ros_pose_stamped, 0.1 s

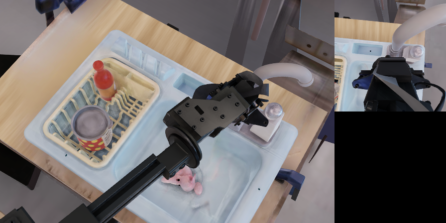R 390 -70 165, 42 5 -90, 11 -99 -1, 22. Camera 110 -136 738, 35 24 -91, 56 -83 0
pose: {position: {x: 0.3895, y: -0.0703, z: 0.1651}, orientation: {x: -0.974, y: -0.055, z: -0.217, w: 0.015}}
gripper: {position: 0.0218}

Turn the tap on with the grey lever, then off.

pose: {position: {x: 0.3903, y: -0.0787, z: 0.1643}, orientation: {x: -0.976, y: -0.056, z: -0.209, w: 0.018}}
gripper: {position: 0.0226}
